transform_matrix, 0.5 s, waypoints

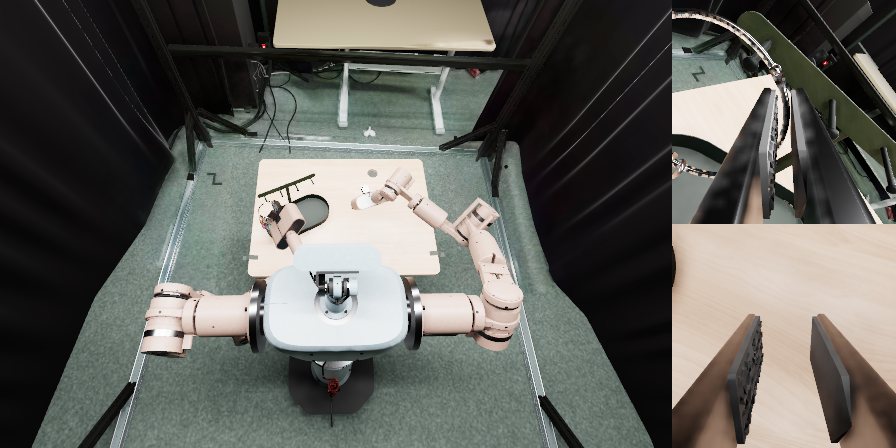R 568 -132 115, 45 16 -88, 35 -94 1, 24. L 516 218 187, 87 39 -29, 48 -57 67, 6. Camera -191 16 1357, 47 -2 -88, -2 -100 2
right matrix: 0.824 0.346 0.448 0.568 0.306 -0.938 0.160 -0.132 0.476 0.005 -0.880 0.115; gripper: 0.024
left matrix: -0.088 0.477 0.875 0.516 0.722 -0.574 0.386 0.218 0.686 0.665 -0.294 0.187; gripper: 0.006

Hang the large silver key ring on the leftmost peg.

right matrix: 0.825 0.345 0.447 0.568 0.306 -0.939 0.160 -0.132 0.475 0.005 -0.880 0.115
left matrix: -0.117 0.453 0.884 0.532 0.707 -0.587 0.395 0.227 0.697 0.671 -0.252 0.185; gripper: 0.000
